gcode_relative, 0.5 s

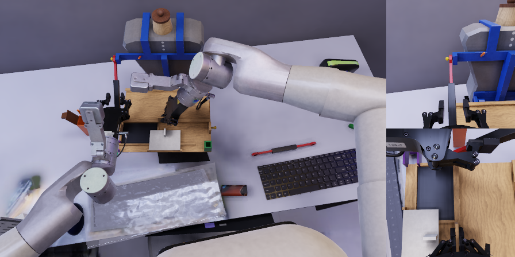R 469 37 135, 6 49 -87, 97 -22 -5, 5. L 531 161 194, 97 -20 -16, -21 -98 0, 32. Camera 124 29 848, 38 -9 -92, -22 -98 0

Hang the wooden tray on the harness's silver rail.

T1 G91 G1 X-1.8 Y0.3 Z-7.2 A-0.6 B-3.2 C0.0 S22.0
T2 G91 G1 X-10.1 Y0.9 Z1.4 A0.1 B0.0 C-0.1 S33.0
